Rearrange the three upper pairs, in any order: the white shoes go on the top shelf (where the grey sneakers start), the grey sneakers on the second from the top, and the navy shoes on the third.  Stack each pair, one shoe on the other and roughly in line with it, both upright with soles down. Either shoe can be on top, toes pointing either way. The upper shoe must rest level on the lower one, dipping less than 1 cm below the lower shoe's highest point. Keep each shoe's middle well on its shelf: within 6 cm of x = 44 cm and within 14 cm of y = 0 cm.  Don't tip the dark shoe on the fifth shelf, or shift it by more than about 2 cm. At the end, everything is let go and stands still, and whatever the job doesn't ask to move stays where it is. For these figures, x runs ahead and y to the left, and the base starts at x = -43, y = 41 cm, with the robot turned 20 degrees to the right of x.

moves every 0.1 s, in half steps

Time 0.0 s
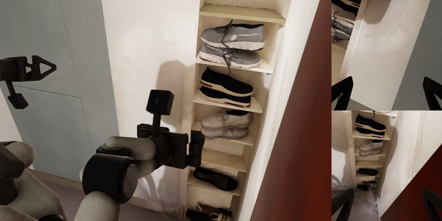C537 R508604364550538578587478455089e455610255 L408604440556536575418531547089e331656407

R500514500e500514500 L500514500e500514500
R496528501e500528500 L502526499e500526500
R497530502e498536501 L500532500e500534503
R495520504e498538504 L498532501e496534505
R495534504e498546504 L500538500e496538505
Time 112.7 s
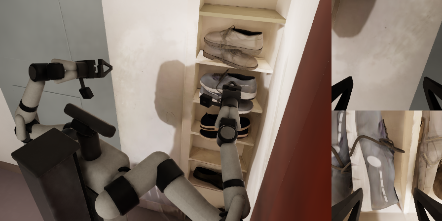C537 R562650483523500597500400501065e539681354 L437636500556536575417531547089e360688465

done
